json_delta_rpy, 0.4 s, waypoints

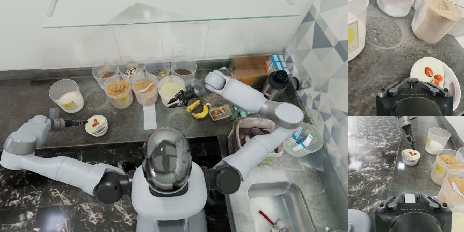R 444 -19 430, 1 77 -64, 99 8 11, 21. L 483 504 225, 46 -48 -75, -38 -87 32, 4. Camera -187 -7 1390, 50 -3 -86, -6 -100 0

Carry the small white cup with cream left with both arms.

{"right": {"position": {"x": 0.3, "y": -1.1, "z": 0.0}, "rotation": {"roll": -0.1, "pitch": 0.0, "yaw": 0.0}}, "left": {"position": {"x": 5.7, "y": 74.2, "z": 0.9}, "rotation": {"roll": 0.4, "pitch": -0.2, "yaw": 4.8}, "grip": 0.00}}
